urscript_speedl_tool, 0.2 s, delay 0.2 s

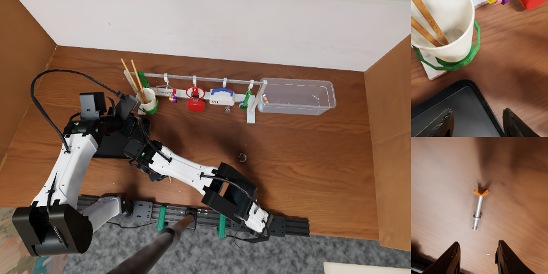R -140 787 146, 0 100 0, 91 0 42, 26. L -249 699 326, 34 78 53, 83 0 -55, 36. Camera 871, 1 94 34, 100 -1 0

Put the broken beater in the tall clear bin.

speedl(in_tool([0.000, 0.000, 0.000, -0.01, -0.01, 0.01]), a=5) # right
rq_move(186) # right
speedl(in_tool([0.001, 0.000, -0.002, 0.00, 0.00, 0.00]), a=5) # left
rq_move(157) # left
